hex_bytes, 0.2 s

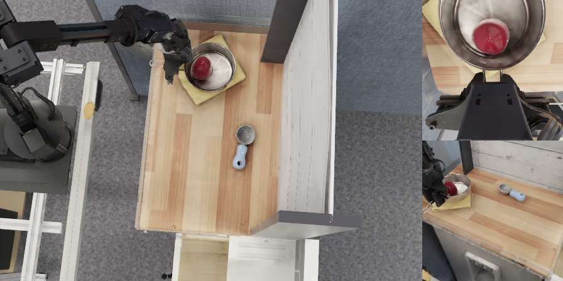R -72 917 352, 1 100 -1, -10 -1 -100, 22. Camera 959, 0 98 22, 100 0 0

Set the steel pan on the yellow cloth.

7FB7FC7FF800800800D96
